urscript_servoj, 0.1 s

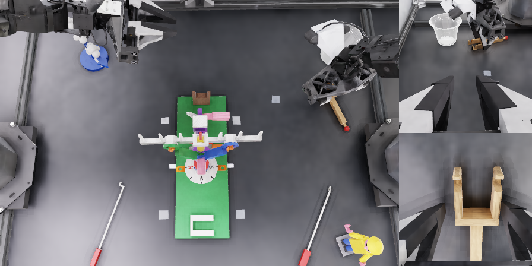R joints -46 -1 55 -4 35 26, 168 -307 15, 3 0 -100, 36 -93 1, 50. L joints 47 5 36 69 -50 -47, 229 54 211, 0 -98 -21, -100 -1 1, 21. Camera -156 -7 800, 29 1 -96, -1 -100 -1
servoj([-0.8018, -0.0176, 0.9550, -0.0618, 0.6164, 0.4568]) # right
rq_move(47) # right
servoj([0.8180, 0.0799, 0.6254, 1.2007, -0.8776, -0.8222]) # left
rq_move(167) # left

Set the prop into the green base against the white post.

servoj([-0.7983, -0.0166, 0.9704, -0.0680, 0.6146, 0.4667]) # right
rq_move(59) # right
rq_move(163) # left
